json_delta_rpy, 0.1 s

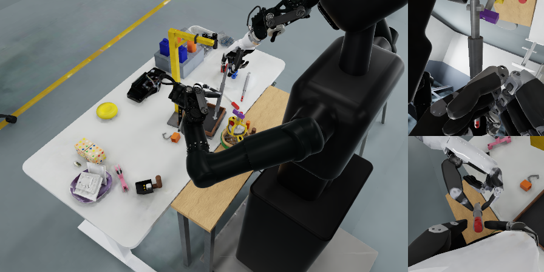R 379 15 335, -4 74 -68, 81 -37 -45, 22, tips -15 122 191, -16 172 200, -26 128 150, -48 134 143, -69 139 137. L 372 58 281, -43 -88 -19, 85 -33 -41, 14, tips 57 138 190, 60 175 200, 60 135 146, 80 139 136, 101 145 128. Camera -145 775 1143, 40 -48 -78, -77 -64 0

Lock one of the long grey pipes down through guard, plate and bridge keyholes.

{"right": {"position": {"x": 0.2, "y": 1.0, "z": -0.8}, "grip": 0.27}, "left": {"grip": 0.00}}
